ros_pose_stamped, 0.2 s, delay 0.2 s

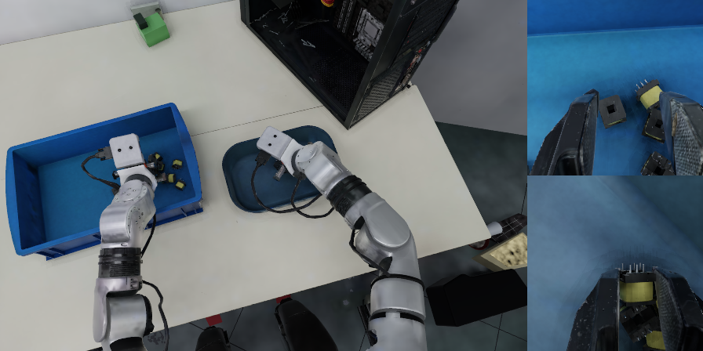R 421 -126 22, 44 27 -86, 69 -71 13, 15. L 479 157 65, 78 1 -63, 1 -100 0, 33. Camera 118 -9 761, 35 -9 -93, -25 -97 0
right_pose: {position: {x: 0.4213, y: -0.1262, z: 0.0223}, orientation: {x: -0.886, y: -0.378, z: -0.266, w: 0.038}}
right_gripper: {position: 0.0150}
left_pose: {position: {x: 0.4794, y: 0.1568, z: 0.0654}, orientation: {x: -0.902, y: -0.003, z: -0.431, w: 0.002}}
left_gripper: {position: 0.0326}

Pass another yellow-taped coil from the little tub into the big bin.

right_pose: {position: {x: 0.4043, y: -0.1167, z: 0.0800}, orientation: {x: -0.802, y: -0.491, z: -0.336, w: 0.051}}
right_gripper: {position: 0.0000}
left_pose: {position: {x: 0.4232, y: 0.1036, z: 0.1232}, orientation: {x: -0.894, y: 0.079, z: -0.369, w: -0.239}}
left_gripper: {position: 0.0334}
